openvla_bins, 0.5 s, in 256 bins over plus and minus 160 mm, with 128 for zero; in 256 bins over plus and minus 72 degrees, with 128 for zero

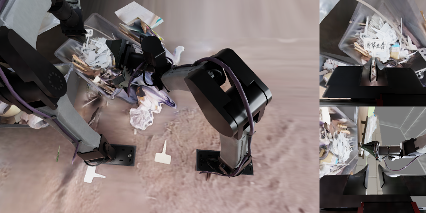R -178 -216 485, -97 -21 10, -8 -12 -99, 30. L -322 -282 560, -14 -13 98, 99 -8 13, 8. Camera 573, -5 -29 -95

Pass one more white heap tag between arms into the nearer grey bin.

128 128 128 128 128 128 89 152 181 84 132 144 171 0
